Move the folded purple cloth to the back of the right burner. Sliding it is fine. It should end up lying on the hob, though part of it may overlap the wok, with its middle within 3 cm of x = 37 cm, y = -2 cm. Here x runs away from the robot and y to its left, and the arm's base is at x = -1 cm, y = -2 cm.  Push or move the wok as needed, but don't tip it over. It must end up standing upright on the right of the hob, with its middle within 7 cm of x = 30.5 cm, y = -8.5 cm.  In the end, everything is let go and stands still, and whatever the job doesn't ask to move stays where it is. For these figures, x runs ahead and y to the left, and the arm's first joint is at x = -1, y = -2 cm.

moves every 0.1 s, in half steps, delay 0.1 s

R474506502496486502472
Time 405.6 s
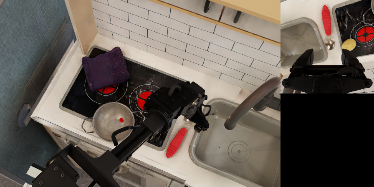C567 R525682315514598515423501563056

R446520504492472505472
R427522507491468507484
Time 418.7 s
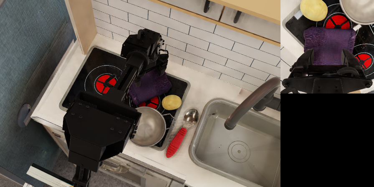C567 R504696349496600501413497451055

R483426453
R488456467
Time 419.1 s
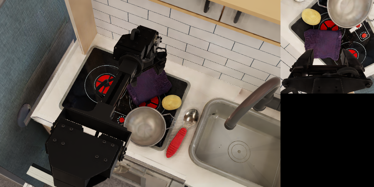C567 R502684343497600503413499451055

hold
hold
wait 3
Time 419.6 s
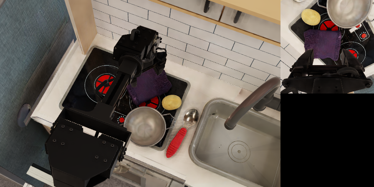C567 R502684343497600503413499451055

hold
hold
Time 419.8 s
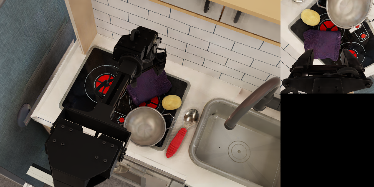C567 R502684343497600503413499451055

hold
hold
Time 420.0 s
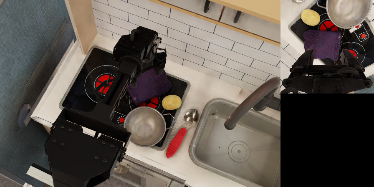C567 R502684343497600503413499451055

hold
hold
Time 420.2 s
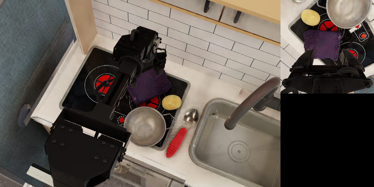C567 R502684343497600503413499451055

hold
hold
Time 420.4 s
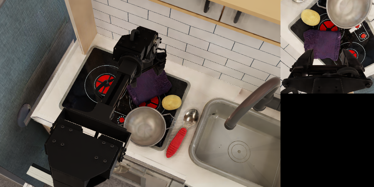C567 R502684343497600503413499451055

hold
hold
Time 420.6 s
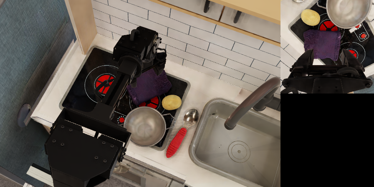C567 R502684343497600503413499451055

hold
hold
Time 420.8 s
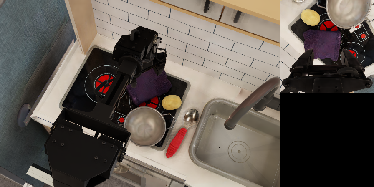C567 R502684343497600503413499451055

done
